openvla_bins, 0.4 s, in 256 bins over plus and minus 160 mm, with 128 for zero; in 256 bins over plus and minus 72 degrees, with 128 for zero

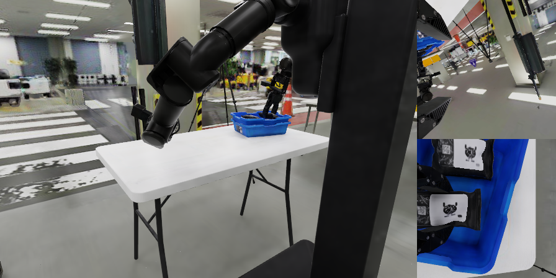R 381 -144 1621, -19 84 50, 81 -15 56, 56. L -135 -159 1096, 16 -54 82, 38 -74 -56, 98. Camera 403, 0 -96 -27

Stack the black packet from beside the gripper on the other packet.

128 129 128 128 128 128 211 128 128 128 128 128 128 241
